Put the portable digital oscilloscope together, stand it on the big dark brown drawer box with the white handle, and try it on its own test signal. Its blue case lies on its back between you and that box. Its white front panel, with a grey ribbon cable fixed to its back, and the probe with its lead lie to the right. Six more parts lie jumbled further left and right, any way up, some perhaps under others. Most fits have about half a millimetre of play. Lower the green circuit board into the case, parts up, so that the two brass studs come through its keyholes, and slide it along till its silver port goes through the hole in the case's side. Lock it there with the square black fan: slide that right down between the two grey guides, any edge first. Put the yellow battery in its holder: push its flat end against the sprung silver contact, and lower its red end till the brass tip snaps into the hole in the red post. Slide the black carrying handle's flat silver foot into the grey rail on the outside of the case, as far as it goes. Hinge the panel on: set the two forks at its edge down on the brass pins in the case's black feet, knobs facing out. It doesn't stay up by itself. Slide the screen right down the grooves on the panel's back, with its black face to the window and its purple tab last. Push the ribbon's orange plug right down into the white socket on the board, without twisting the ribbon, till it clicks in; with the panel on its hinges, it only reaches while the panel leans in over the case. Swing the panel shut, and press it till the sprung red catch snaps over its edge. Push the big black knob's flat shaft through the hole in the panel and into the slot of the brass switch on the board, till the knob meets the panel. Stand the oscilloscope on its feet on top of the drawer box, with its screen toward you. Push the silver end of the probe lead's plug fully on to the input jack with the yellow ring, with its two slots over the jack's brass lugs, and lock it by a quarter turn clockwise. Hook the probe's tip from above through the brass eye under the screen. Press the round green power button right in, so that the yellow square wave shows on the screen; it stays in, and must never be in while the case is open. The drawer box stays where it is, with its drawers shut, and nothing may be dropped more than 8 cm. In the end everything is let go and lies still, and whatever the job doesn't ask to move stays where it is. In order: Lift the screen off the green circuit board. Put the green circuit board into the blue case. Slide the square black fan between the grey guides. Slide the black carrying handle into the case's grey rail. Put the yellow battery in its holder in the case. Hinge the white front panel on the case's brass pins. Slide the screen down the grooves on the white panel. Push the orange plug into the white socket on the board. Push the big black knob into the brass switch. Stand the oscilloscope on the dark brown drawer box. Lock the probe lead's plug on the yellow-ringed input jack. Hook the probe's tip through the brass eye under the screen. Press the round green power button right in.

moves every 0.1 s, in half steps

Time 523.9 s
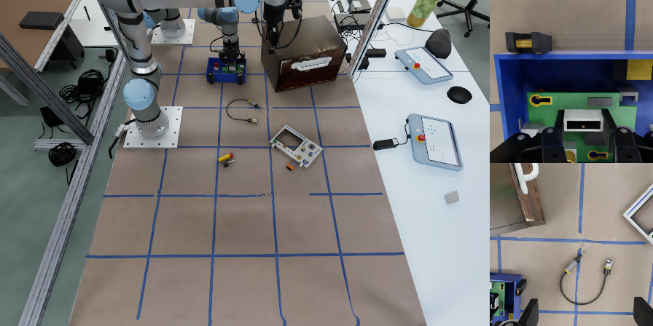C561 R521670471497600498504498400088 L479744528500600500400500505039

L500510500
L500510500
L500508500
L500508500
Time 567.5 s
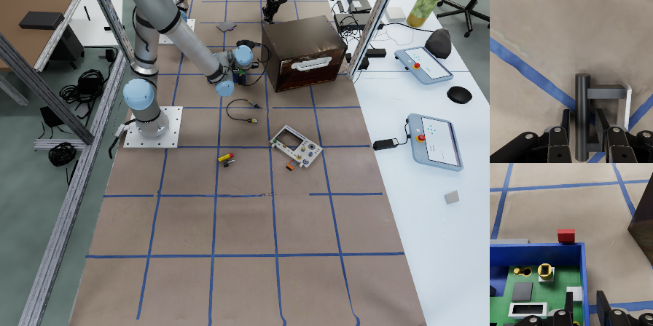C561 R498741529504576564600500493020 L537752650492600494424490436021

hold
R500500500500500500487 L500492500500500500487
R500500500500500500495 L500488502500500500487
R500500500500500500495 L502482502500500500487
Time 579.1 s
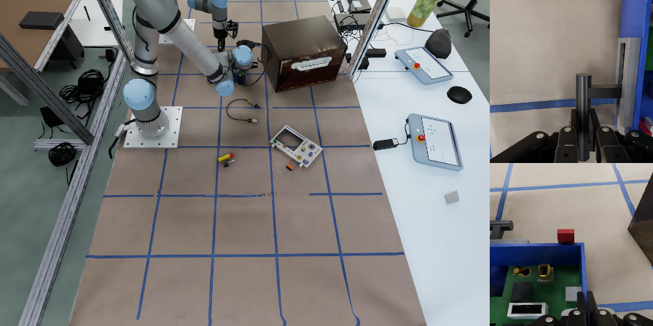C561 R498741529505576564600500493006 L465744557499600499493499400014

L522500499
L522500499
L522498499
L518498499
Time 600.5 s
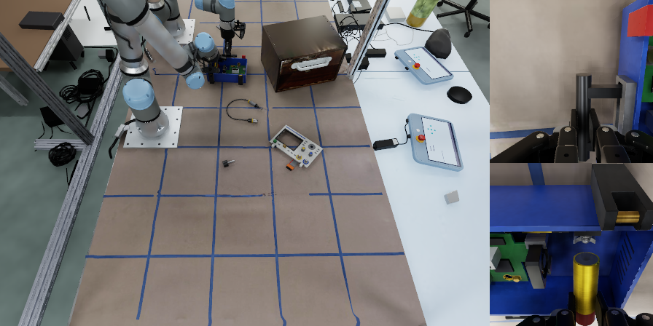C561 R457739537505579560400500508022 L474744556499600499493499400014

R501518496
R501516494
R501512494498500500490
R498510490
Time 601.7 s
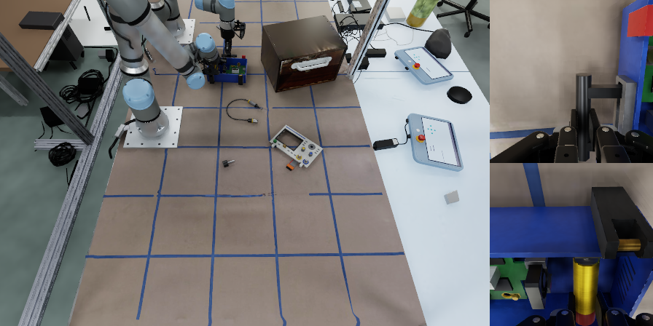C561 R457742534504583555400500508022 L474744556499600499493499400014

R502508498480500501490
R502508498482500501490
R500508498482500501490
R500508500482500501490
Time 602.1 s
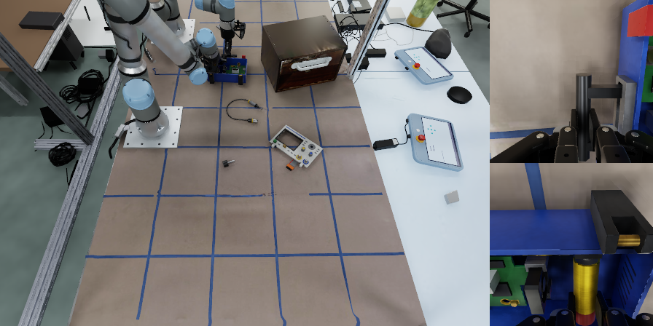C561 R457743534503587548400500508022 L474744556499600499493499400014

R500508500482500501490
R500508500482500501490
R502508500482500501490
R502508498482500501490
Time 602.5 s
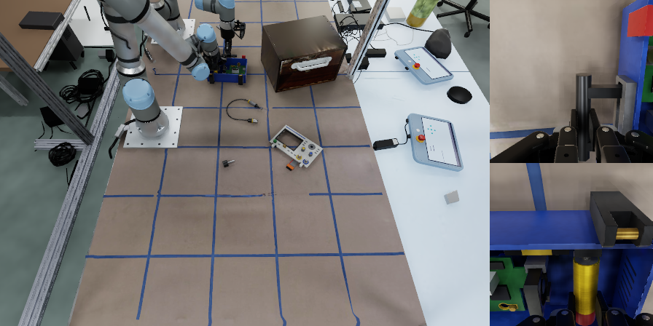C561 R457744534503591542400500508022 L474744556499600499493499400014

R502508498482500501490
R500508500486500500490
R500506500488500500490
R500504502492500499490
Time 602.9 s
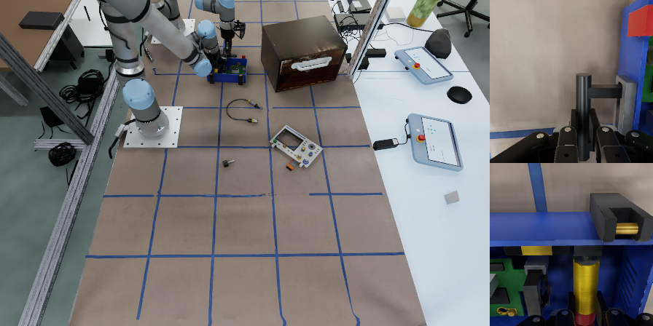C561 R457745534503593536400500507022 L474744556499600499493499400014

R501502504
R501502504
R501502504
hold
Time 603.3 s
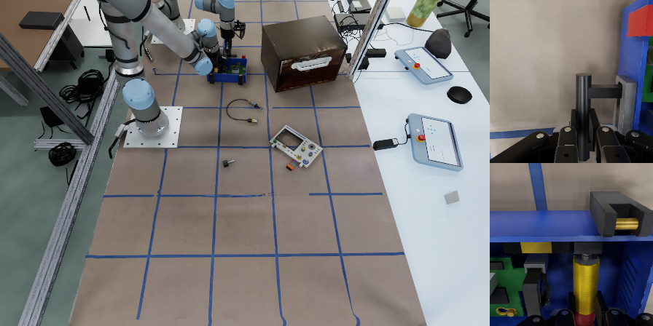C561 R457745535503594535400500508022 L474744556499600499493499400014

hold
hold
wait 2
R500498500500500500514 L498500500500500500515
R500498498500500500511 L498498500500500500515
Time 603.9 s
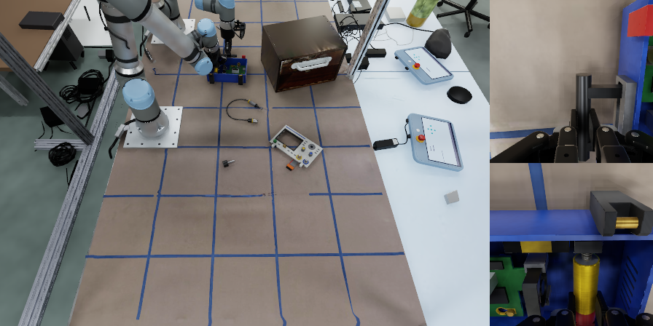C561 R457745535503594535400500508022 L474744556499600500493499400014

R500498498500500500511 L500498500500500500515
R500498498500500500511 L500500500500500500515
R500484500500500500509 L500486500500500500507
R502472502 L500472500
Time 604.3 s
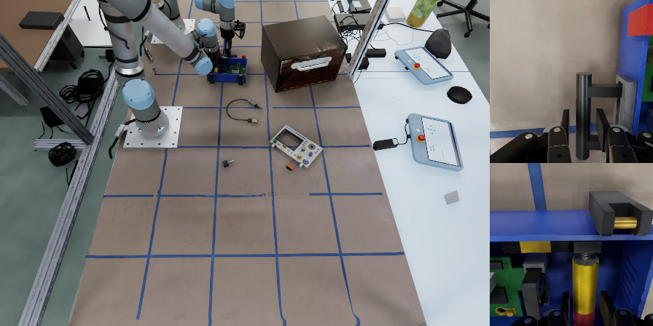C561 R457745535503594534400500508033 L473744556499600500493500400029

R502436502 L500434500
R502404502 L502402500
R502374502 L502374500
R500356500 L502356500
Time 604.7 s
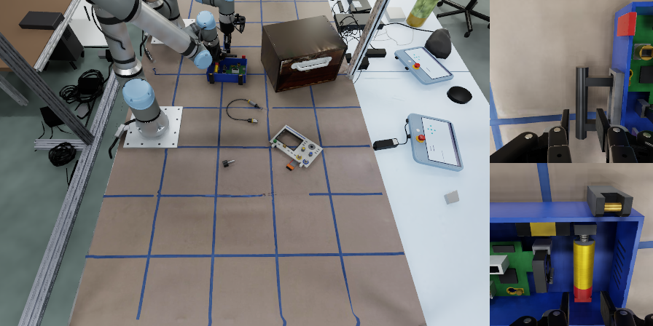C561 R458735535502594534400500508033 L473734556499600500493500400029

R500384500 L502384500
R500418500 L502418500
R498452500 L500452500
R500476500 L502476500
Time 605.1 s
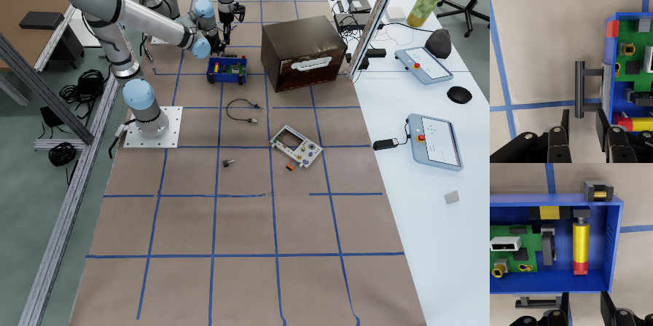C561 R458724535502594534400500508033 L473722556499600500493500400029

R500488500 L502490500
R500494500
L502506500
L500508500
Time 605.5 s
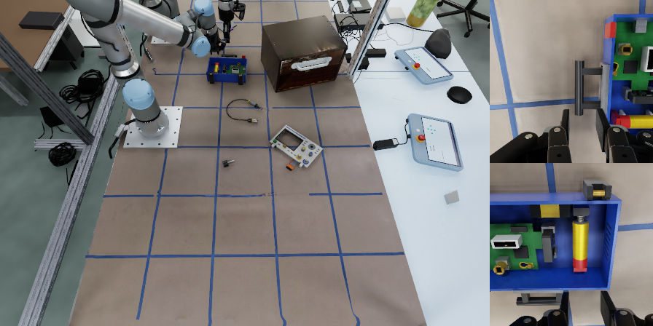C561 R457723535503594535400500508033 L474721556499600499493499400029

L500510500
L500510500
L498508500
L498504500
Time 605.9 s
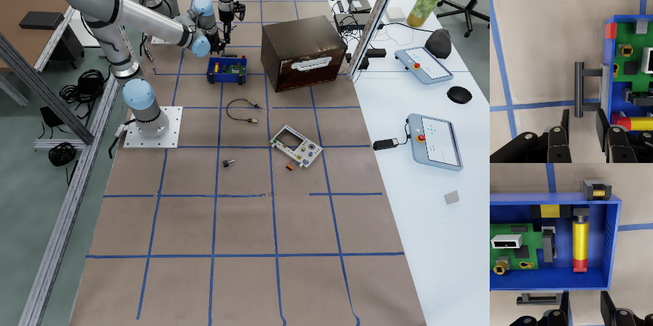C561 R457723535503594534400500508033 L474722556500600499493499400029

hold
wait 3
R505462491
R512422484
R532392462
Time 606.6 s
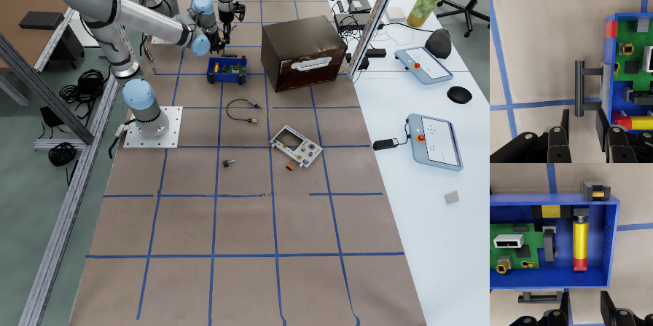C561 R458720534502594534400500508033 L473722556499600500493500400029

R552374443
R565368425
R574368415
R558398432
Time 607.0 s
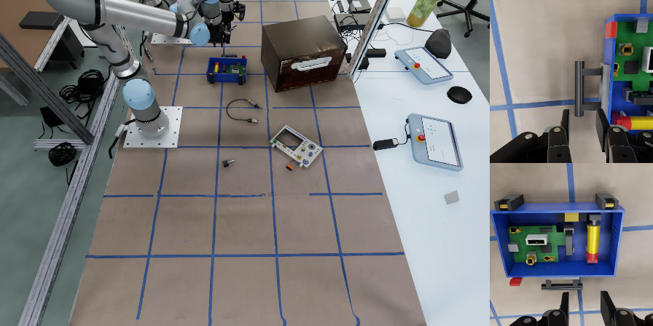C561 R465705526502594534400500508033 L474722556499600500493499400029

R539430451
R522458472
R512476486
R505486493
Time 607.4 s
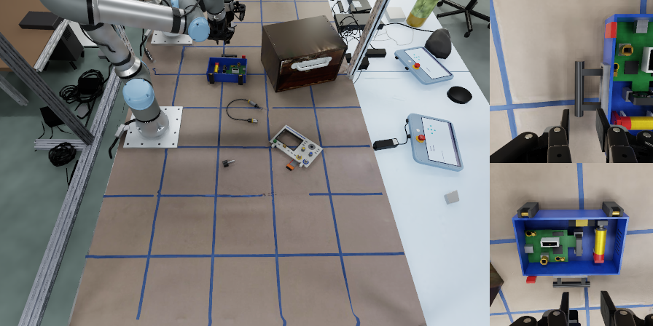C561 R469699522502594534400500508033 L474722556499600500493499400029

R504492497
R502494500
hold
hold
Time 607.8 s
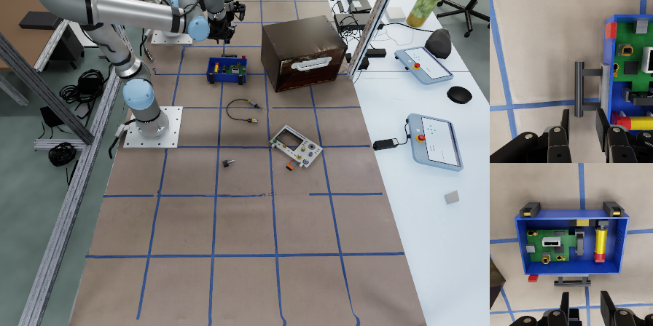C561 R469698521503594534400500508033 L474722556500600499493499400029

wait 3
R508502497
R530502487496506501500
R566502471488510504500
R613502448481518507500
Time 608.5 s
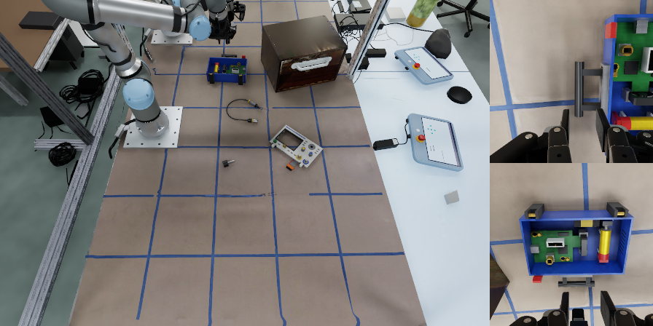C561 R472697520503594533400500509033 L474722556499600499493499400029

R657506420471524511500
R699512391463530512500
R733520362456536515500
R688518383465528512500
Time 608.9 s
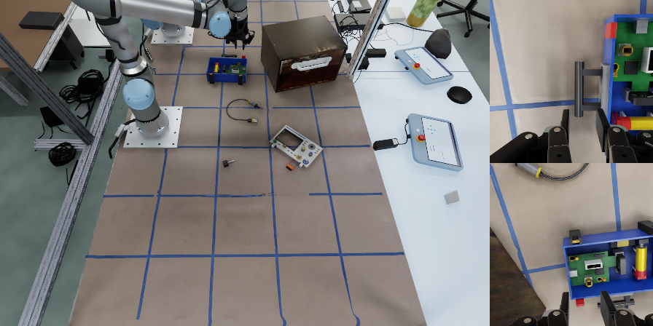C561 R494698509502598520402498521033 L474722556499600499493499400029

R702526358462532514500
R716536330458534517500
R672532359466528514500
R691544324460530516500
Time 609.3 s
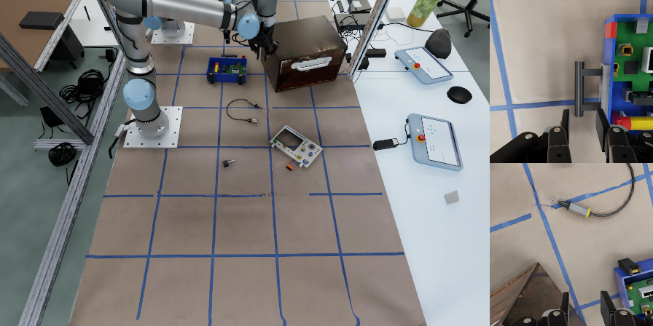C561 R518701492498600504406496534033 L474722556499600500493499400029

R700558292455532521500
R659550327464526518500
R668562295459528521500
R619548345470522515500
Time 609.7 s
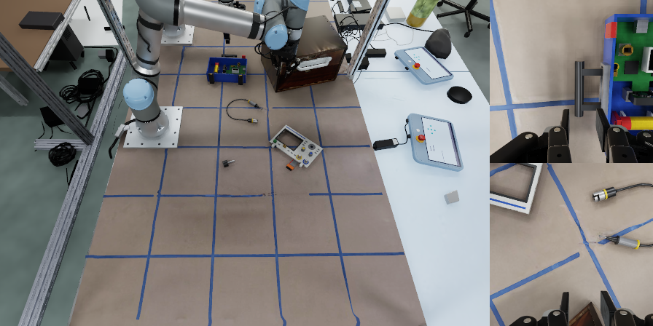C561 R539707470490599488411496545033 L474722556499600500493499400029

R630562309464524518500
R633576278461526520500
R604564315468520517500
R604576291465522520500
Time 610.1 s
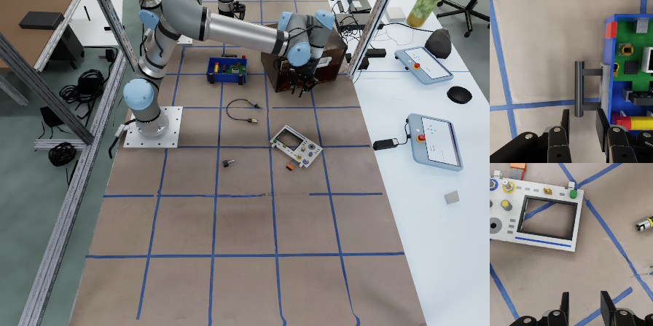C561 R555715447481595476416497554033 L474722556499600500493499400029

R595582280465522522500
R571566323470518517500
R565572313471518519500
R554572317473516519500
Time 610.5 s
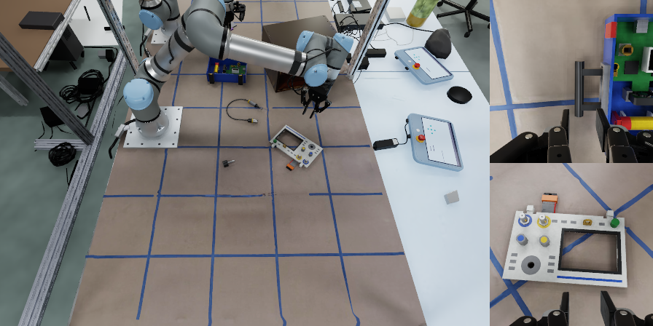C561 R565723425472590465421499561033 L474722556499600500493499400029

R544572321473514519500
R535568338476512516500
R523554375482510513500
R513538417487506508500
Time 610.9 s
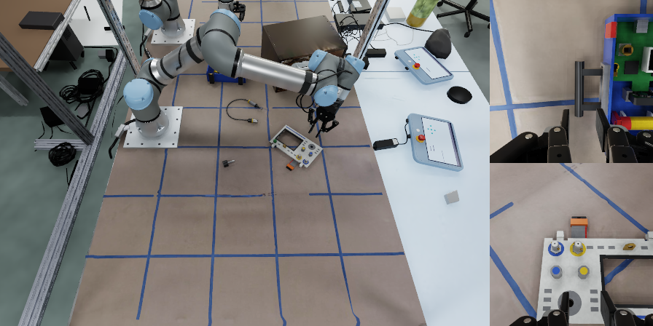C561 R569730406464584459424500565033 L474722556499600500493499400029

R506524450493504505500
R502514473
R500508486
R499506492
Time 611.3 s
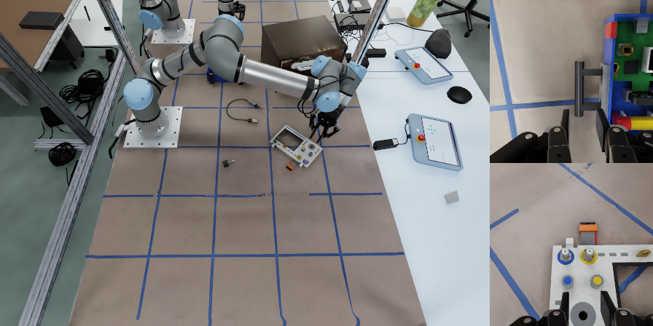C561 R570732401463582457425501566033 L474722556499600500493499400029

R499504496
R497504496
hold
hold
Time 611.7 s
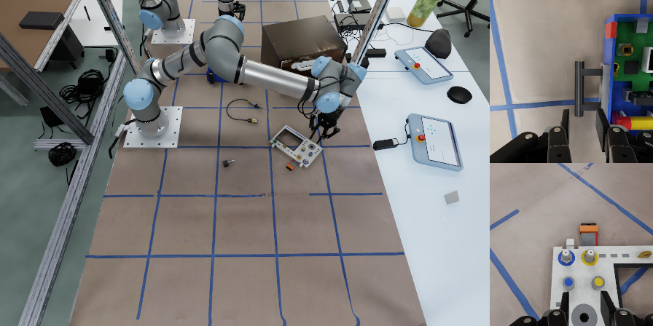C561 R570733401462582457425500566033 L474722556499600500493499400029

hold
hold
hold
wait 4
R500504500500500500540
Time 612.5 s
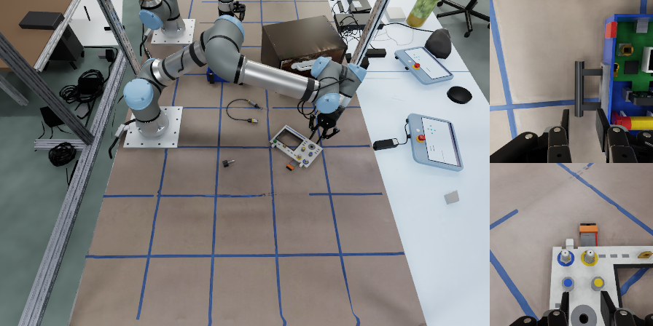C561 R570733401462582457425500566033 L474722556499600500493499400029

R498512498500500500540
R495514497500500500540
R495520495500500500540
R493524493500502500527
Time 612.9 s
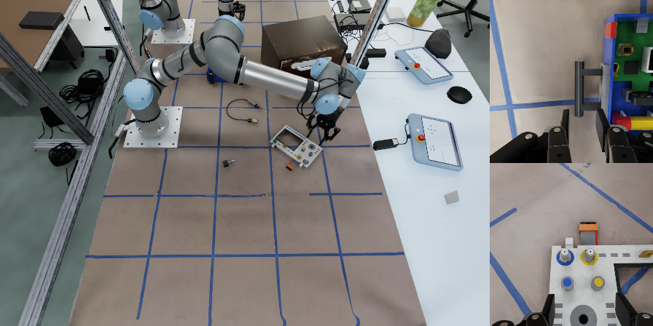C561 R569735401462582457425500566067 L474722556499600500493499400029

R493522493500502500513
R493524493
R493526493
R493524495
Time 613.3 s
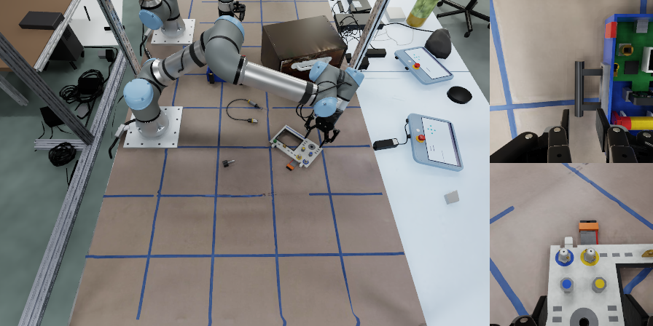C561 R569737400462582457426500567073 L474722556499600500493499400029

R493524493
R491524493
R491524491
R493520493
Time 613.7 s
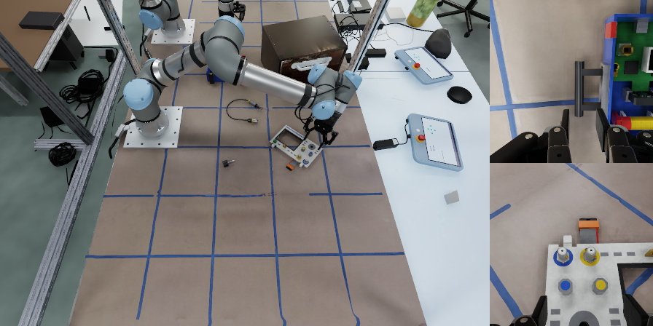C561 R568740399462582457426500567073 L474722556499600500493499400029

R493516491
R493514491
R493514491
R494510491
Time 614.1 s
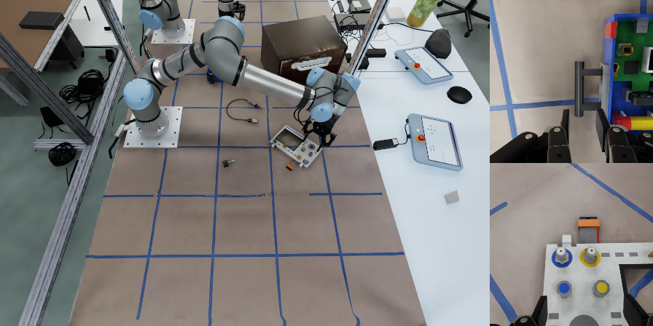C561 R567743398462582457426500567073 L474722556499600500493499400029

R495508493
R495508493
R495506493
R495506493
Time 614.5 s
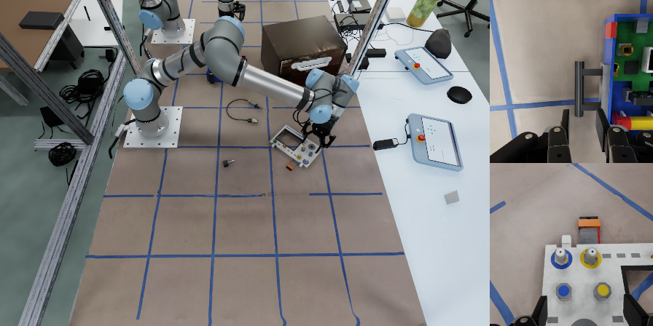C561 R566744398462582457426500567073 L474722556499600500493499400029

R497506494
R497504494
R497504494
R497504494
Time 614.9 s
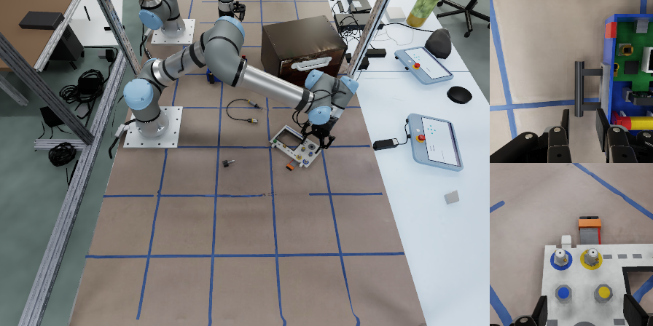C561 R566745397462582457426500567073 L474722556499600500493499400029

R497502496
R497502496
R497502496
R497502494
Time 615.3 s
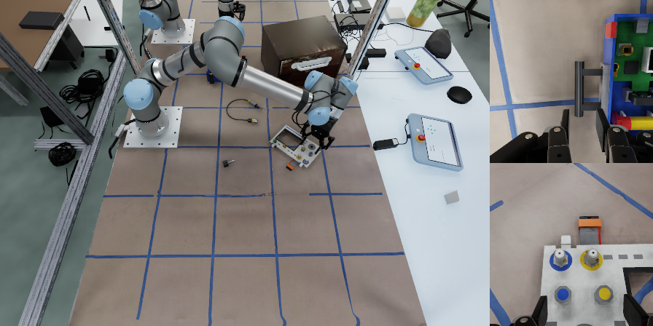C561 R565746397462582457426500567073 L474722556499600500493499400029

R497502494
R497502494
R497502494
R497502494
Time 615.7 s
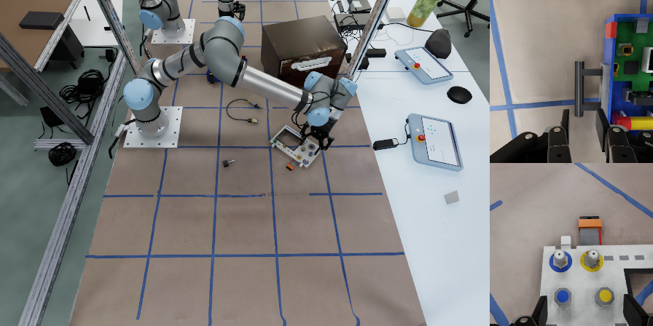C561 R565746396462582457426500567073 L474722556499600500493499400029

R497504494
R499504496
R499502496
hold
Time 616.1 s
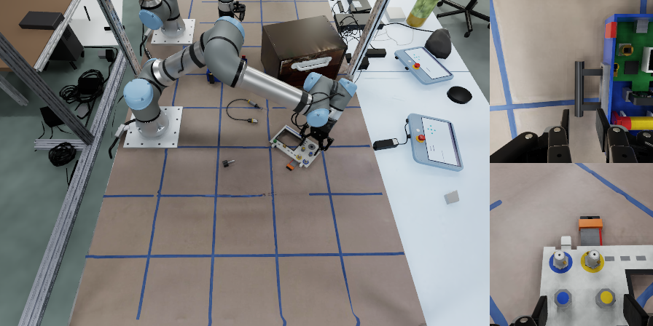C561 R565747396462582457426500567073 L474722556499600500493499400029

hold
hold
R500498498500500500460
R500498498500500500460
R500498498500500500460
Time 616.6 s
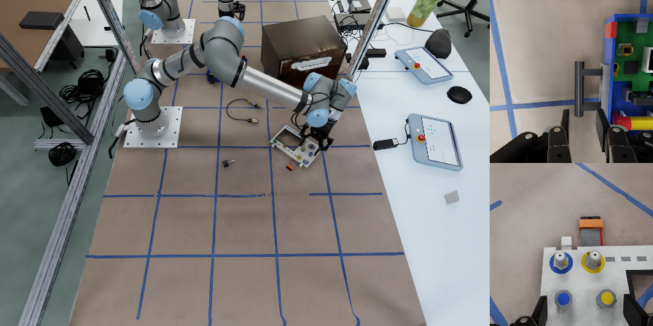C561 R565747396462582457426500567067 L474722556499600500493499400029

hold
R500476500500500500460
R500452500500500500460
R490412516500500500460
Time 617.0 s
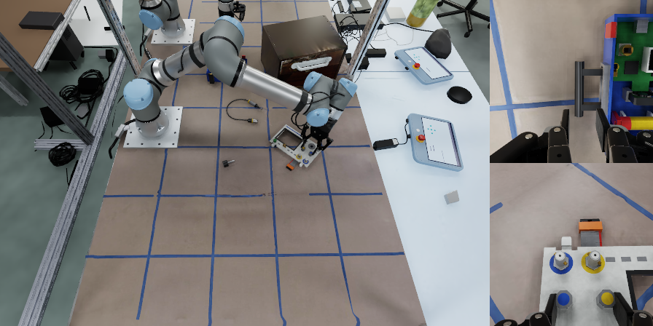C561 R564745396462582457426500567057 L474722556499600500493499400029

R480376529500500500460
R469354547
R461340561
R454334570
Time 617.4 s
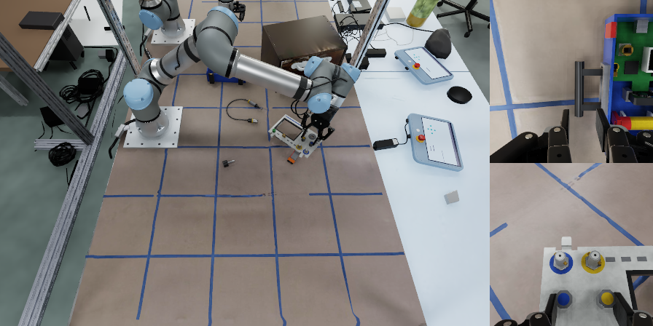C561 R561728400462582457426500567057 L474722556499600500493499400029

R462374557
R460372557
R461368559
R455356564
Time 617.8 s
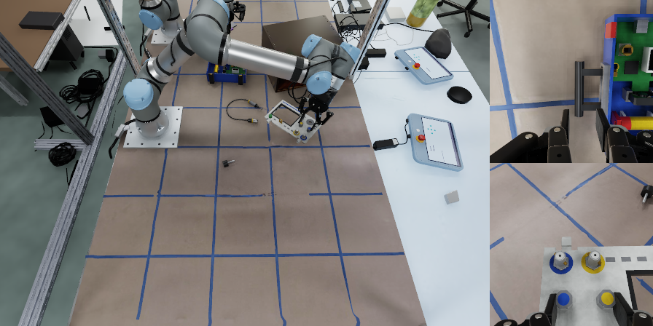C561 R557712407461582457426500567057 L474722556499600500493499400029

R454342570
R464376556
R462372557
R461368559
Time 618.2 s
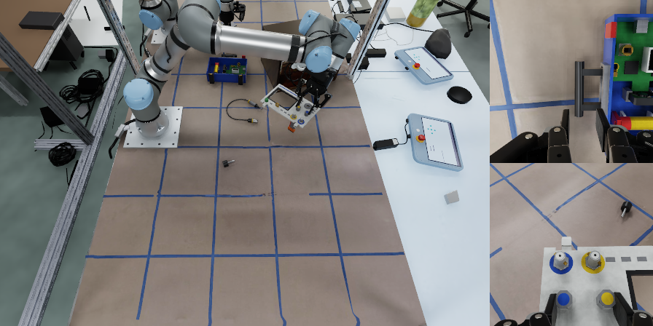C561 R552696414461582457426500567057 L474722556499600500493499400029

R457354563
R454342570
R464376556
R462372557
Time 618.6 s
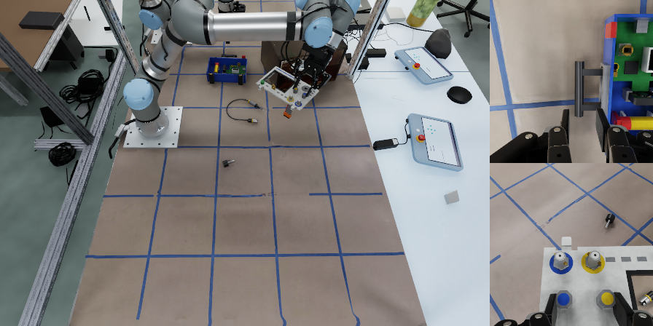C561 R547679421461582457426500567057 L474722556499600500493499400029

R461368559
R455354564
R464384552
R474418539
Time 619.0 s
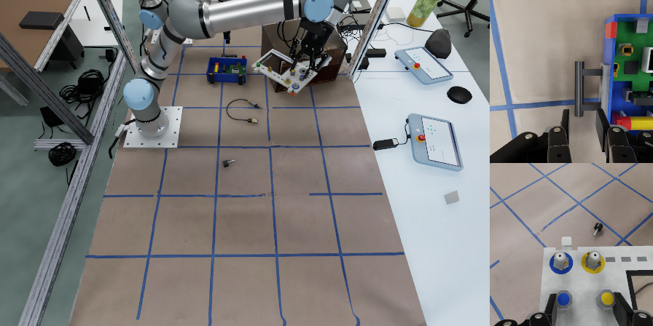C561 R542664427461582457426500567057 L474722556499600500493499400029

R483452523
R492476513
R495488509
R499494506
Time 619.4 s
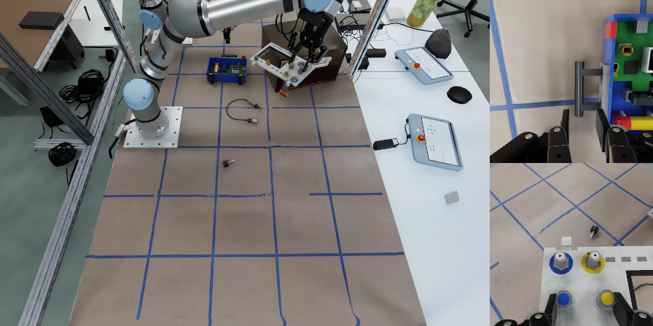C561 R541659429461582457426500567057 L474722556499600500493499400029

R499496504
hold
hold
hold
